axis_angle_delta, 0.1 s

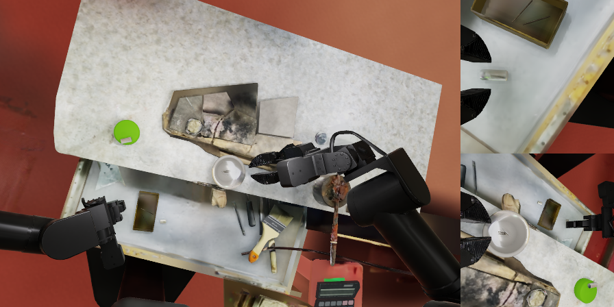R 331 -170 114, -22 45 -87, 89 45 0, 17. L 134 161 -180, 0 0 -100, -48 88 0, 34. Camera 297 73 860, 8 -22 -97, 22 -95 23

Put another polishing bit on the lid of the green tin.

right position: 0.0 0.0 0.0; rotation: 0.54 -0.76 0.36 0.1; gripper: 1.8
left position: -0.4 -0.4 -1.4; rotation: -0.25 0.03 -0.97 2.0; gripper: 2.9
